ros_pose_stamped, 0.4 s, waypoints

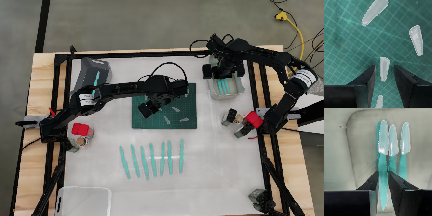R 233 -270 23, -4 0 -100, 4 -100 0, 11. L 110 13 17, -1 2 -100, 58 -82 -2, 24. Camera -168 15 1017, 26 -2 -97, -4 -100 1
right_pose: {position: {x: 0.2334, y: -0.2702, z: 0.0226}, orientation: {x: -1.000, y: -0.020, z: 0.020, w: 0.001}}
right_gripper: {position: 0.0107}
left_pose: {position: {x: 0.1099, y: 0.0134, z: 0.0171}, orientation: {x: -0.953, y: -0.304, z: 0.000, w: 0.011}}
left_gripper: {position: 0.0244}

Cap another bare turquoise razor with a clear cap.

right_pose: {position: {x: 0.2332, y: -0.2695, z: 0.0233}, orientation: {x: -1.000, y: -0.018, z: 0.023, w: 0.001}}
right_gripper: {position: 0.0257}
left_pose: {position: {x: 0.1101, y: 0.0127, z: 0.0145}, orientation: {x: -0.953, y: -0.304, z: -0.001, w: 0.013}}
left_gripper: {position: 0.0000}
